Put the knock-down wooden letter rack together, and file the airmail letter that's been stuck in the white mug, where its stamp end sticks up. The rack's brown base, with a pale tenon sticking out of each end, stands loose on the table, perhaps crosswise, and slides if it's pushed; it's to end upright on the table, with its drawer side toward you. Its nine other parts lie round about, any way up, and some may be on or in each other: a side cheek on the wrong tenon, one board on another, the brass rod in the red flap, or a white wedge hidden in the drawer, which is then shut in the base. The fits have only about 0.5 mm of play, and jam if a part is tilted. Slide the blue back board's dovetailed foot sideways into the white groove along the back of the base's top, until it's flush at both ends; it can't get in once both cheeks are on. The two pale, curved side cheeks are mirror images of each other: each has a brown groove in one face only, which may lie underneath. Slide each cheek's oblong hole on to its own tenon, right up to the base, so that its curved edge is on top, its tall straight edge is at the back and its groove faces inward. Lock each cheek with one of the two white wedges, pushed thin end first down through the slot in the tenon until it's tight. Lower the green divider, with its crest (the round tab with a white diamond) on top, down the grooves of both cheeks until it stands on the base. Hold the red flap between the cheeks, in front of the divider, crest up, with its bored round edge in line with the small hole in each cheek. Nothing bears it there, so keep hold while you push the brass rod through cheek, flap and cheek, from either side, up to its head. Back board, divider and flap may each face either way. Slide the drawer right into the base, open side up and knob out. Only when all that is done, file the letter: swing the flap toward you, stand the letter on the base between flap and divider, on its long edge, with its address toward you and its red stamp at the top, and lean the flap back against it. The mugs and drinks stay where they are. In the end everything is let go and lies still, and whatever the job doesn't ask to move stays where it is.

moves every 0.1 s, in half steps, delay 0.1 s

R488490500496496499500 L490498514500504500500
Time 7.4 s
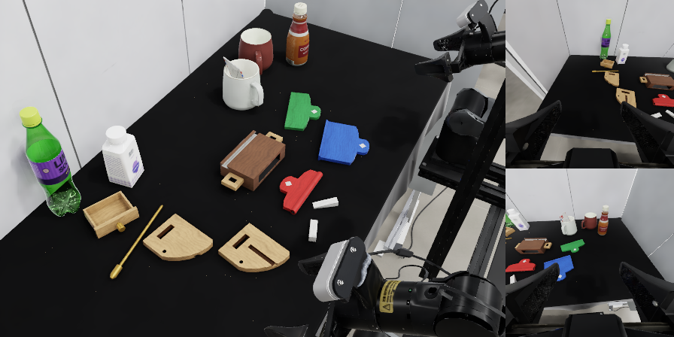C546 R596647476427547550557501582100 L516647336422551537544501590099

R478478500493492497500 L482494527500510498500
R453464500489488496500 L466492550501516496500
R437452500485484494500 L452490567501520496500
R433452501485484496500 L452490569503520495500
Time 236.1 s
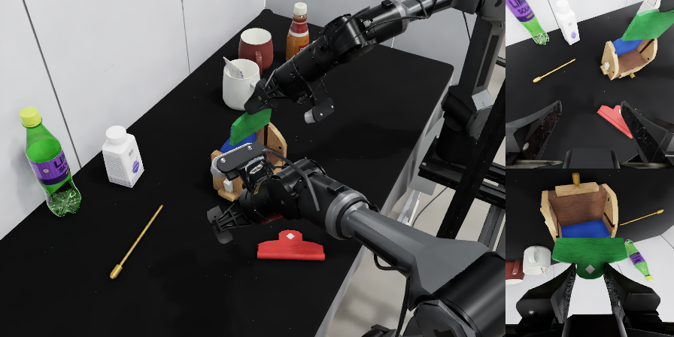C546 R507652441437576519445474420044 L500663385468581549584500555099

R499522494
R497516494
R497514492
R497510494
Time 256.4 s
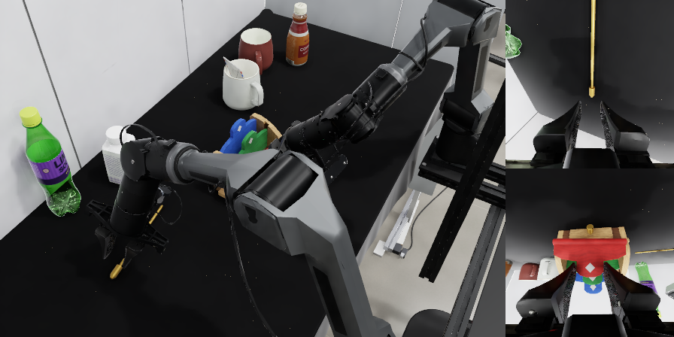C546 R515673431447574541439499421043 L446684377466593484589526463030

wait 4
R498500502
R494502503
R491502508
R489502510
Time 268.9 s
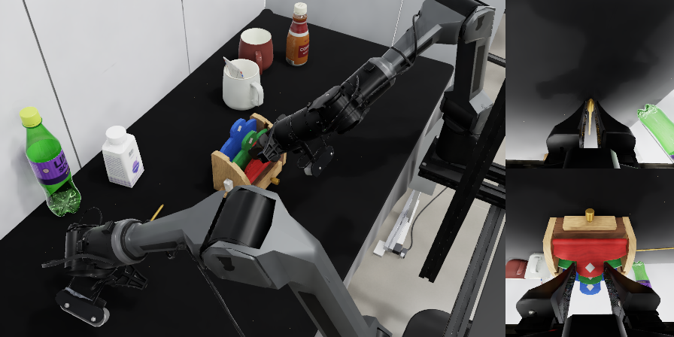C546 R509673435444574537444499417044 L444694376490589544411473537011

L502504498
L502504498
L500504498
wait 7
L500490500
L500478500
L500460500
L500440498
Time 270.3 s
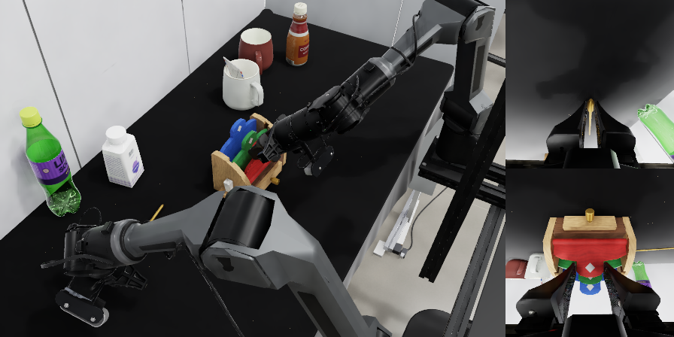C546 R509673435444574537444499417044 L444694376492590543411474537011

L506420497
L508400497503500508490
L527400493506506509490
L545410493506510509490
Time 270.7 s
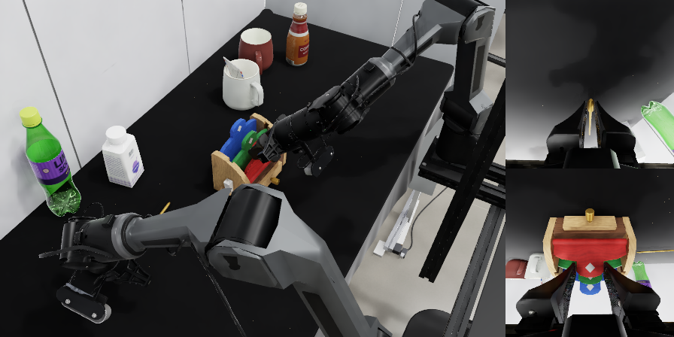C546 R509673435444574537444499417044 L448687375496591542411477540011

L568440495505514507490
L579462499507518507490
L563472504507514507490
L557476511508512509490
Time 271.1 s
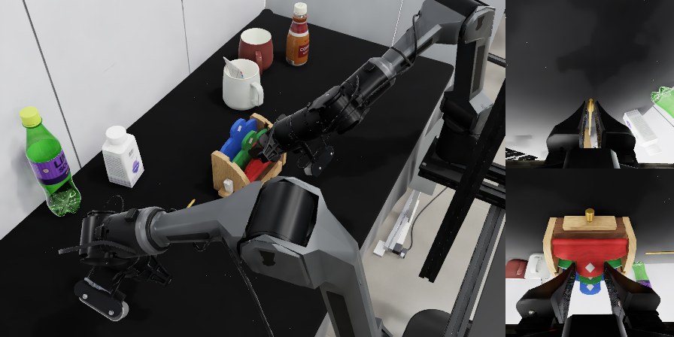C546 R509673435444574537444499417044 L459685373501591542414479547011

L553478516508510511490
L546478519508510511490
L536478520508506511490
L526476522508504511490
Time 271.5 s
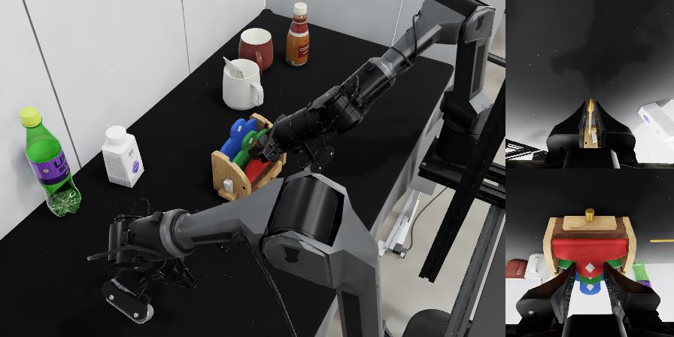C546 R509673435444574537444499417044 L471687373505590543418479553011

L522476523508502511490
L511472520508502511490
L507470519508500509490
L503470520508498509490
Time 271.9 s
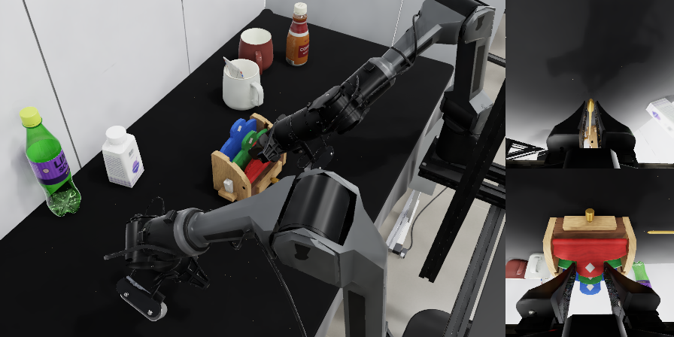C546 R509673435444574537444499417044 L475688375506590544419479555011

L506470521506498509490
L503472520506496509490
L501470520506496509490
L501470520508496509490
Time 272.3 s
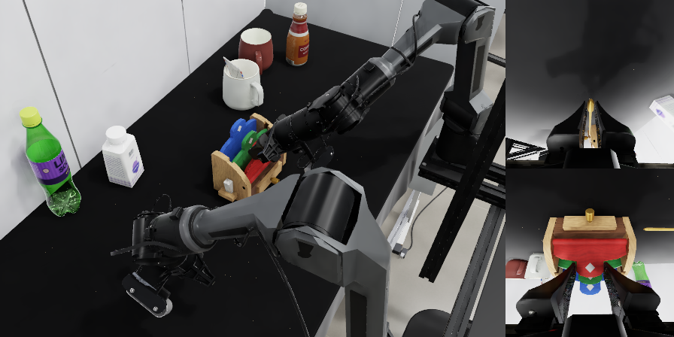C546 R509673435444574537444499417044 L477688377506590544420478556011

L499470518508496509490
L497468517508496509490
L494468513506496509490
L492468513506496509490
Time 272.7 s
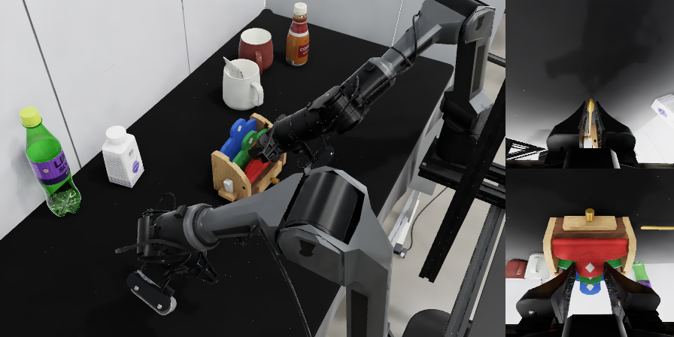C546 R509673435444574537444499417044 L478688378506590544420478556011

L492468511505496507490
L491468510506496509490
L491474508505496507490
L493482507505498505490
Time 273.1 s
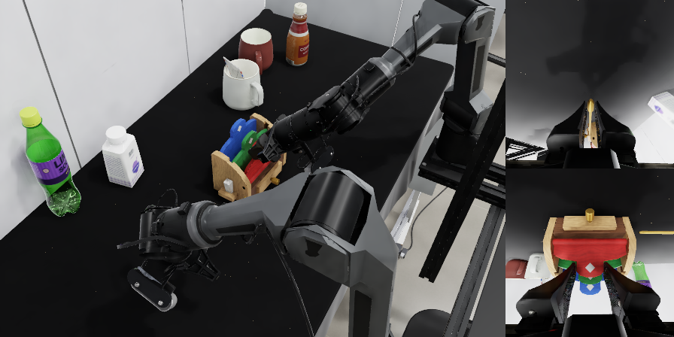C546 R509673435444574537444499417044 L477685379503589545420475554011

L495492505
L496496503
L496498501
hold
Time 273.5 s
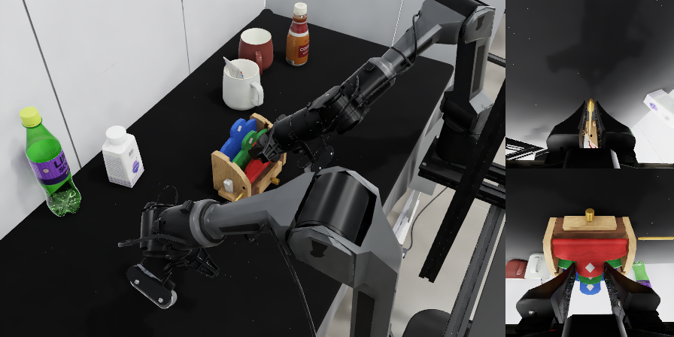C546 R509673435444574537444499417044 L477685379502589546419474553011

hold
L498498502504502497490
L499500504509502492490
L499498506514504490490
L501502508518506485490
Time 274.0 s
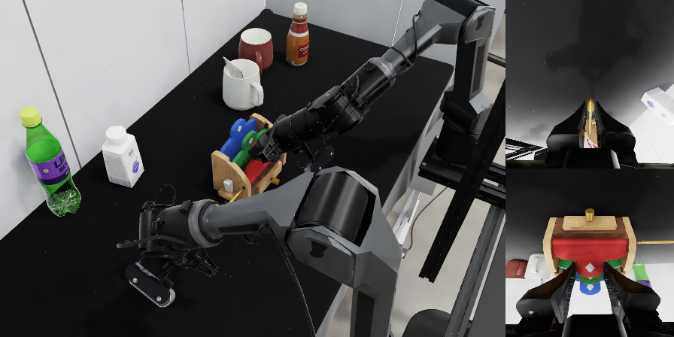C546 R509673435444574537444499417044 L476684380502587550420472552011

L505504507516506485490
L507504507512506488490
L507504505507504493490
L506504501503502493490
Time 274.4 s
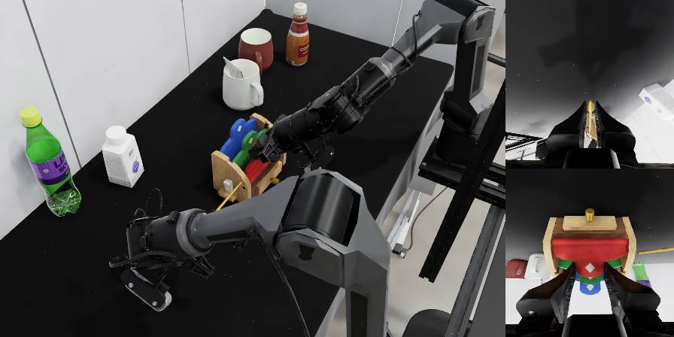C546 R509673435444574537444499417044 L476683381507583556419472552011

L506504499
L506506499
L506506499
L506504499
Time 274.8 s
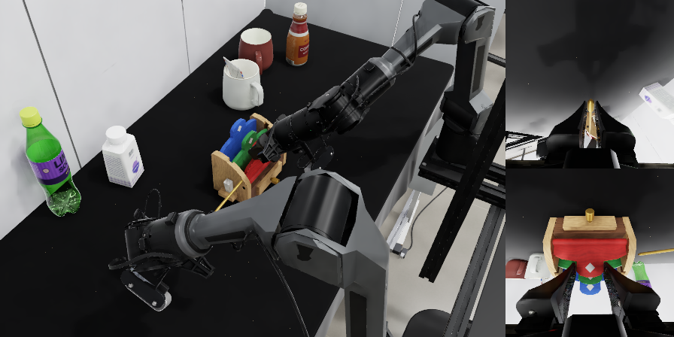C546 R509673435444574537444499417044 L476684381509582556419473552011

L504502499
hold
hold
hold
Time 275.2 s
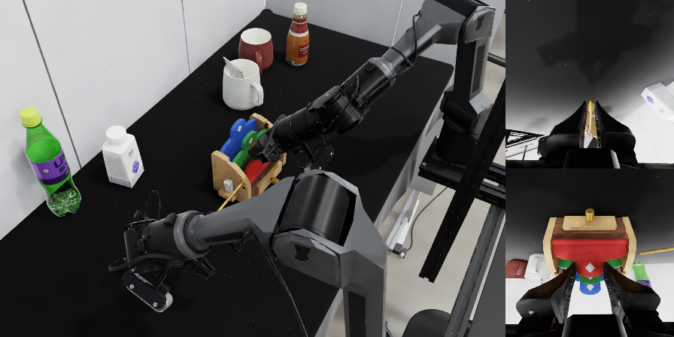C546 R509673435444574537444499417044 L477684381510582556419473552011

hold
hold
L502502500498502500490
hold
hold
L502502498
L502502498
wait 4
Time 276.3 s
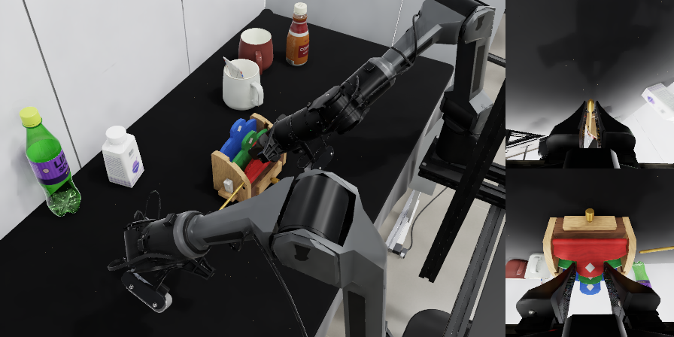C546 R509673435444574537444499417044 L477684381510582556419474553011

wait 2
L502498502
L503498506500498500490
L506498509500496500490
L508498511
L510498513500494502490
L510500514
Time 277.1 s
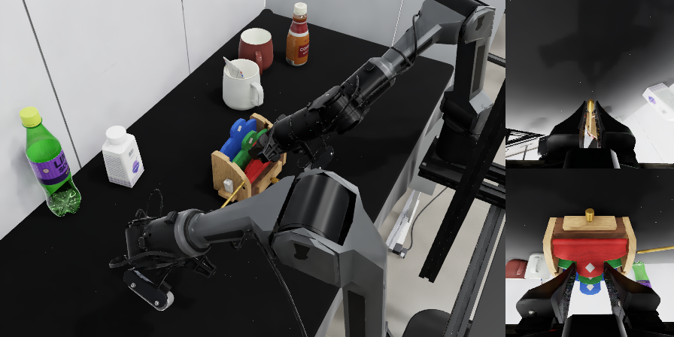C546 R509673435444574537444499417044 L478684382510582556419474553011

L511498516
L511498516
L511498516
L508498513
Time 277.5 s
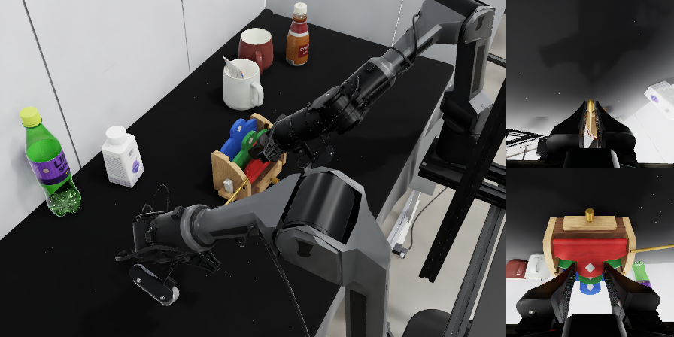C546 R509673435444574537444499417044 L480684384510583555419474553011

L506498511
L503498508
L503498504
hold
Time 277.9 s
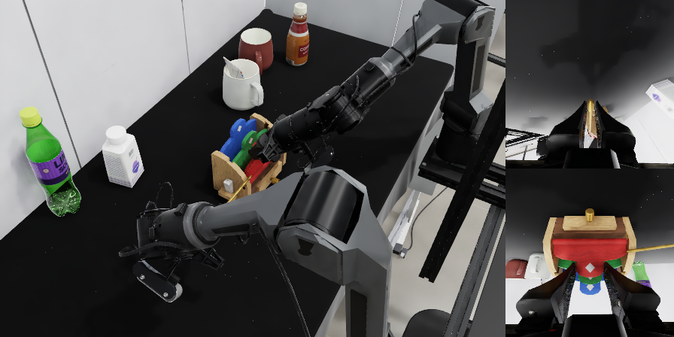C546 R509673435444574537444499417044 L480684385510583555419475553011

hold
hold
hold
hold
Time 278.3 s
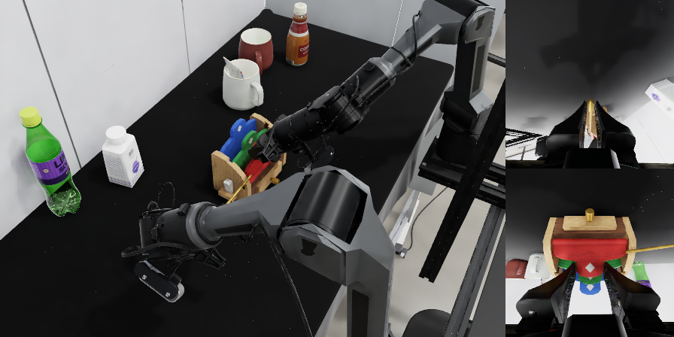C546 R509673435444574537444499417044 L481684385509582556418474552011

hold
hold
R500500500500500500508 L501500504500500500508
L505498507
L513498520
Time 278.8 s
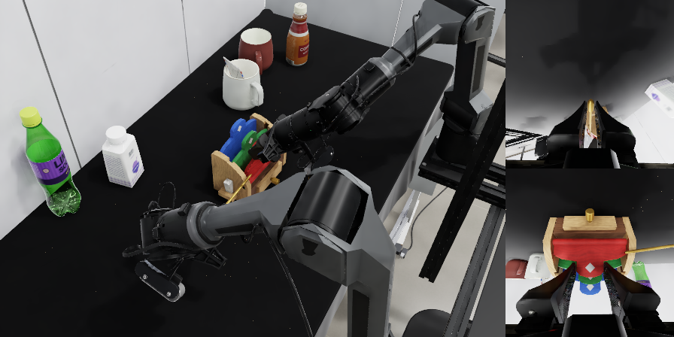C546 R509673435444574537444499417044 L481684386509582556418474551011

L521500531
L529500538
L531502542
L533500543
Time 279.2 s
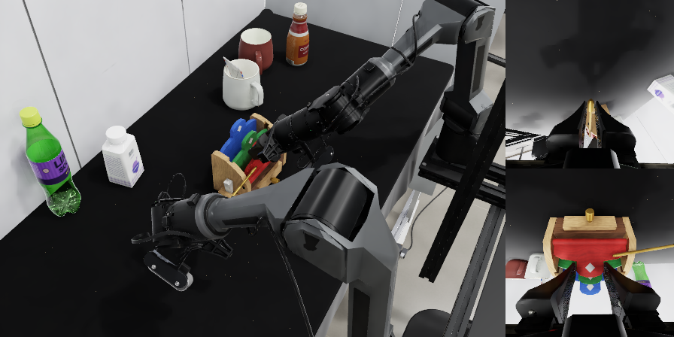C546 R509673435444574537444499417044 L484684391508582556418474551011

L533500543
L531500542
L529502542
L529502544
